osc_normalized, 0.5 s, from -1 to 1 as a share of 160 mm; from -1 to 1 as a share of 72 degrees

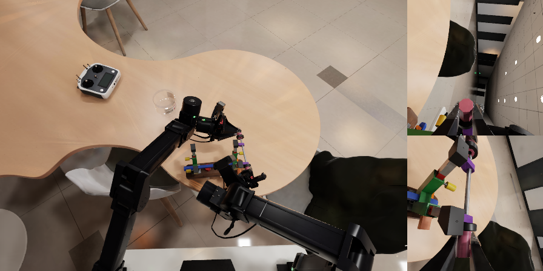R 295 -140 165, 75 -45 -49, 5 -70 71, 14. L 442 -120 165, -17 -97 -16, 1 -16 99, 15. Camera 48 6 877, 48 -1 -88, -3 -100 -1

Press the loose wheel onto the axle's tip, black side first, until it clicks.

[0.000, 0.000, 0.000, 0.000, 0.000, 0.000, 0.95, -0.020, -0.003, 0.011, -0.004, -0.004, 0.000, 1.00]
